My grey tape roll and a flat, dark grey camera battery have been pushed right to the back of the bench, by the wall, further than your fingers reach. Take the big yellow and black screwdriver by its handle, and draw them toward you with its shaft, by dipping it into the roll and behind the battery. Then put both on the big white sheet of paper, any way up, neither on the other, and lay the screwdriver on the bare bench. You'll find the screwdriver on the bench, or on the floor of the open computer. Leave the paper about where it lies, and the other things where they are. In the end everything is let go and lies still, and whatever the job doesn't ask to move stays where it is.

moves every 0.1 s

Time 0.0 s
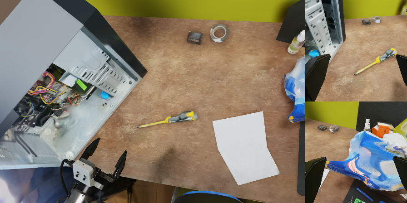C572 R569664272467529590594507533082e559669201 L431667262539528588592497460081e444676200

R486502502500496499500
R473504504500492499500
R449507507500485498500
R434510509500480497500
R423512510500476496500
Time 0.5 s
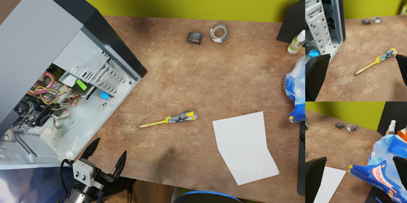C572 R551666274451529582587506550082e556671202 L431667262539528588592497460081e444676200

R421512510500476496500
R421512510500476496500
R420512510500476496500
R421516509499475496500
R422520507499474496500
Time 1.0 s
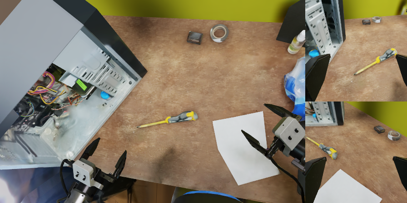C572 R517671279426532560563501577082e553674212 L431667262539528588592497460081e444676200

R425529506499474497500
R427535506499474497500
R431543505499473497500
R434547505500472497500
R442548502499474498500
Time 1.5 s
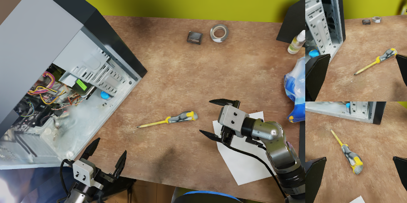C572 R488687283410535527530501595082e546674228 L431667262539528588592497460081e444676200

R449544502500476498500
R465533500500483499500
R476523499501488499500
R488510498501494499500
R492501499502496500500
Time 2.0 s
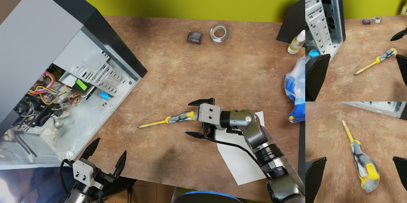C572 R477700283408537510511502599082e538672237 L431667262539528588592497460081e444676200

R495496500502497500500
R495495501502498501500
R495494501
R495494501
R496495501
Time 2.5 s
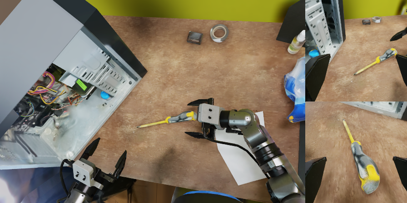C572 R476699283407537509510502599082e537672238 L431667262539528588592497460081e444676200

R497496500
R498498500
hold
hold
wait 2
R499508500
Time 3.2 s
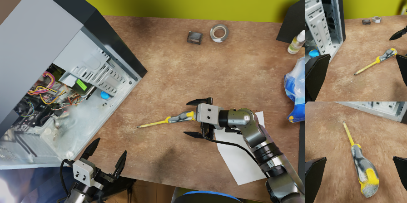C572 R475699283407536508509501600082e536672238 L431667262539528588592497460081e444676200

R498514501
R495526501
R494534501500501499500
R496528491500498499500
R501519482500495499500
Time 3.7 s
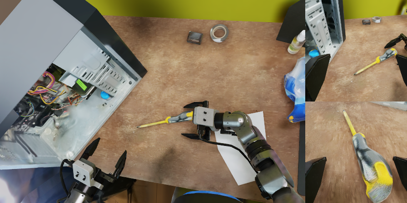C572 R472708282407536507508501600082e531670241 L431667262539528588592497460081e444676200

R503507483500494500500
R502504486500494500500
R501503491499496500500
R501503494
R501503496
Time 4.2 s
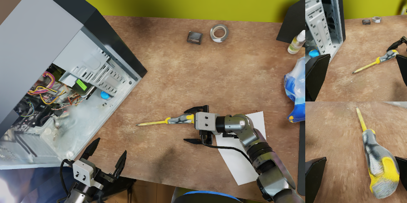C572 R473709278407536502502500600082e532671240 L431667262539528588592497460081e444676200

R501502497
R501502497
R501502497
R501502498
R501502499
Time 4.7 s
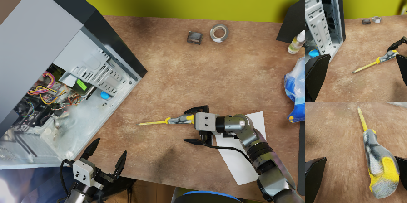C572 R473709278407536502502500600082e532671240 L431667262539528588592497460081e444676200

R501502499
R501502499
hold
hold
R500500500500501500460
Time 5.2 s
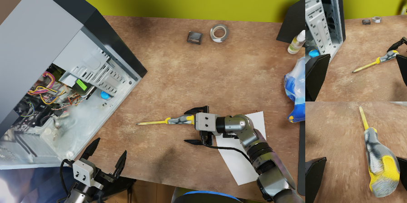C572 R473710278407536502502501600075e532671240 L431667262539528588592497460081e444676200

R500500500500501500460
R500500500500500500460
R499499501501499500460
R499499501501500500463
R499499501501500500465
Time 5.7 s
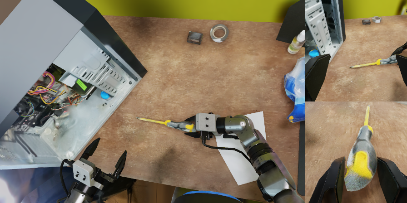C572 R473710277407536501502501600036e532671240 L431667262539528588592497460081e444676200

R499499501501500500465
R500499501501500500466
R500486501
R500473501
R512458510504503494490
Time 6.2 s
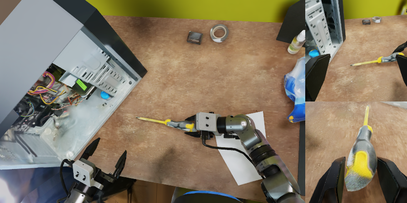C572 R474705278408538502503500600035e535672238 L431667262539528588592497460081e444676200

R522448520507505489490
R533451528510508483490
R537459532511510481490
R538464534512511479490
R539468535512512479490
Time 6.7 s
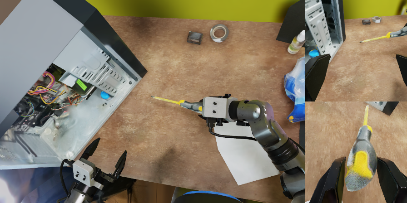C572 R488688290422560519511483598035e545667242 L431667262539528588592497460081e444676200

R537470535512513479490
R536473535512513479490
R534476534512513478490
R534478534513513478490
R532480535513513478490
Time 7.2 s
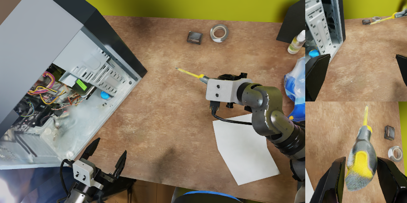C572 R501677304449575541516461591035e548657252 L431667262539528588592497460081e444676200

R531482536513513478490
R531485537513514478490
R532486538513514477490
R531488539514514477490
R529489540514514477490
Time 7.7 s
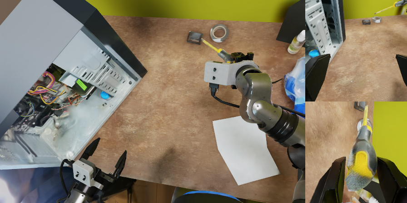C572 R511673318483578561513441580035e544648258 L431667262539528588592497460081e444676200

R523501535511511483490
R519509533509508489490
R513512524506504495490
R510507517504503497490
R508500511503503499490
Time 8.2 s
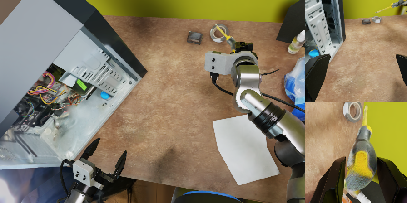C572 R515679327497574567509434574035e538648259 L431667262539528588592497460081e444676200

R506497506502502500490
R505493505503502501490
R504492505503501501490
R505492505503502501490
R505492505
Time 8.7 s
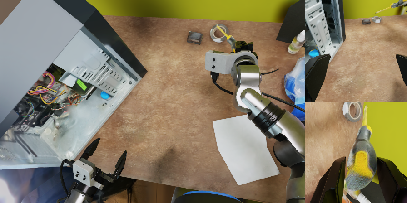C572 R515679328497574567510433574035e538648259 L431667262539528588592497460081e444676200

R505494504
R503495503
R502496502
R501497501
R500498501
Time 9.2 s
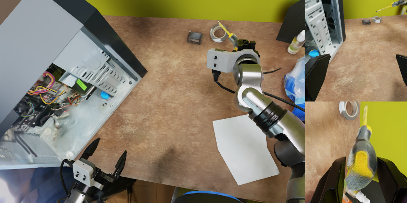C572 R516678328498573568511432573035e538648259 L431667262539528588592497460081e444676200

hold
hold
hold
hold
R500503499498498497490
R500506499496496495490
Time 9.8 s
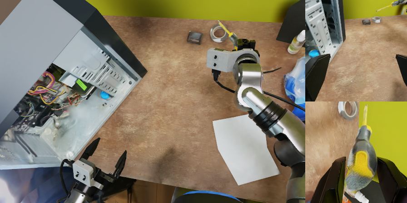C572 R516677329498573568509432573035e538648260 L431667262539528588592497460081e444676200

R500511499494493491490
R500516498492492489490
R500519498494494492490
R500521498496497496490
R501516491
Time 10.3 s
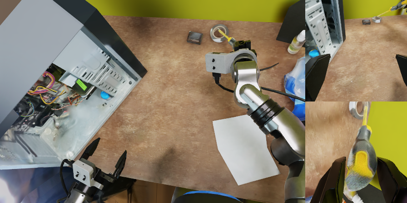C572 R516683329501577563497437577035e537647260 L431667262539528588592497460081e444676200

R503513483
R505508471500498501490
R505505465502496502490
R502505459502494503490
R503505458501495504490
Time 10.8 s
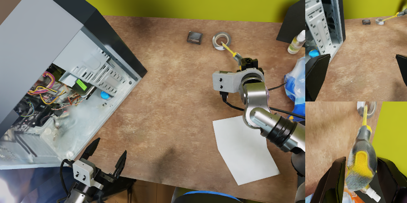C572 R520686316497576565495435575035e548654253 L431667262539528588592497460081e444676200

R503505458501495505490
R504506458500495505490
R503506458500495505490
R504506458500496504490
R505507458500496504490
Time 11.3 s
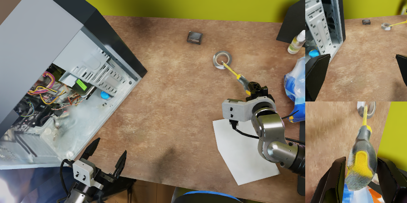C572 R523687300489573567494432573034e560658242 L431667262539528588592497460081e444676200

R505507458500496504490
R505507458500495504490
R505507458500495505490
R503506466499496503490
R500505473498498502490
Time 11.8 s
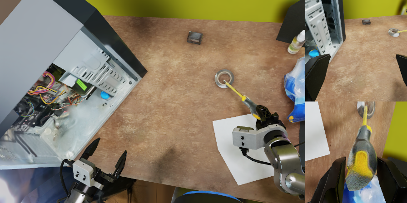C572 R526688285482570569493429571034e568659229 L431667262539528588592497460081e444676200

R498502481
R500501484
R501487491
R501475496e502494508
R492470516500499497490e491494530
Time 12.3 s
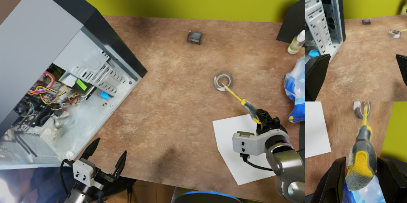C572 R525682283481571568492430571034e567657232 L431667262539528588592497460081e444676200

R483472534502498495490
R476485551503498490490
R475500557501498487490
R472507562502498485490
R473509565502498485490
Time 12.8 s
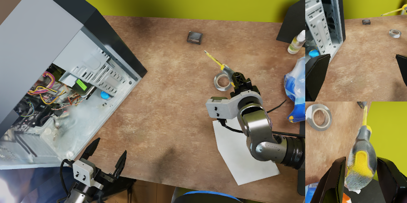C572 R510672307486565575477424561034e552653252 L431667262539528588592497460081e444676200

R472507566503498485490
R474507567503498485490
R483517556502499489490
R493527544500500492490
R504529526498501496490
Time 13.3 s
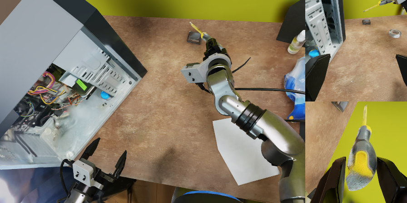C572 R499676332493561579462426555034e530647260 L431667262539528588592497460081e444676200

R506522515
R508513506
R501507502
R500502500
R500502499
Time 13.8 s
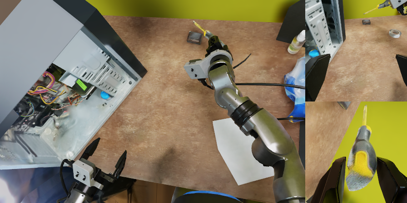C572 R500680335494562578461426556034e526646260 L431667262539528588592497460081e444676200

hold
hold
R501503499
R501502499
R501502500
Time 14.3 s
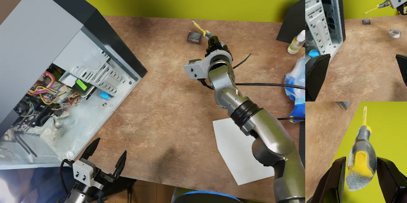C572 R500680335494562578462426556034e526646260 L431667262539528588592497460081e444676200

hold
hold
R498500500
hold
hold
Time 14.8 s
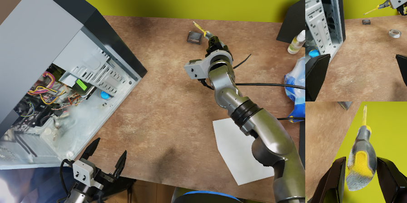C572 R500680335494563578462427556034e526646260 L431667262539528588592497460081e444676200

hold
hold
R497504500
R495509500501501500490
R496514500
R501516501
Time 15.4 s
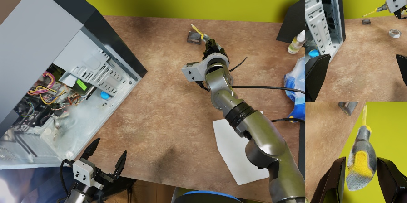C572 R498684334494562578462426556034e523647259 L431667262539528588592497460081e444676200

R504515499
R501515496
R502510486500500502490
R503506477499500503490
R503500469498499506490
